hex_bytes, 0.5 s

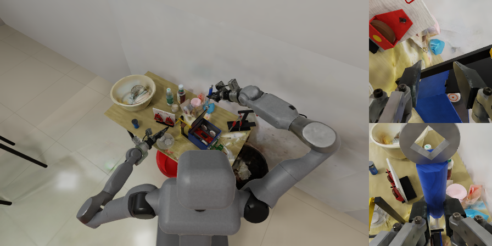R 140 895 723, -58 63 51, 66 0 75, 18. L -135 1120 617, 60 23 77, 53 -84 -16, 39. Camera 1292, -1 86 51, 100 1 0

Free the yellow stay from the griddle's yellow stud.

7FD800802800800800F6765EB8079E6127F33C2928
